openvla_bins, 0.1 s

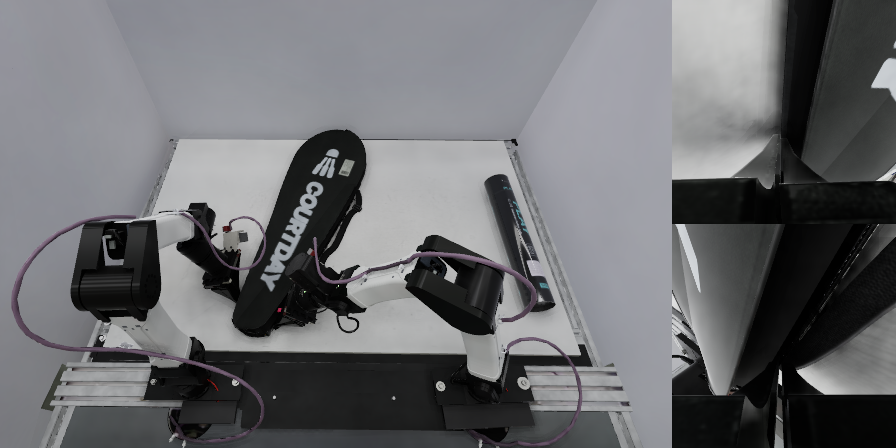R -132 226 858, -65 31 70, 74 45 50, 0. L -243 178 896, 44 59 68, 89 -15 -44, 0. Camera 854, -1 -57 -82

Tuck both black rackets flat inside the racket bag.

128 127 128 129 128 128 0 128 128 128 128 128 128 0
